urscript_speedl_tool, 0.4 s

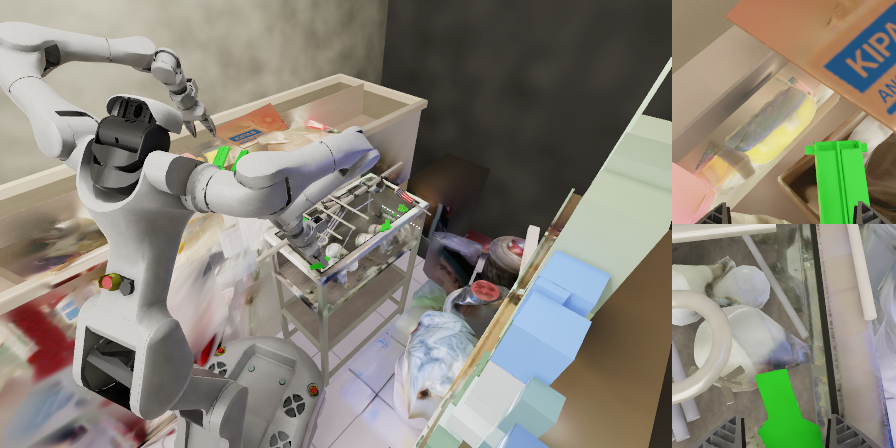R -53 952 881, 31 91 27, 64 1 -77, 46. L -523 611 1248, 0 90 44, 100 0 1, 69. Camera 978, 0 66 75, 100 0 0

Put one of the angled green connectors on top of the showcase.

speedl(in_tool([-0.002, 0.001, 0.005, 0.00, 0.00, 0.00]), a=5) # right
rq_move(154) # right
speedl(in_tool([0.000, 0.000, 0.000, 0.00, 0.00, 0.00]), a=5) # left
rq_move(106) # left
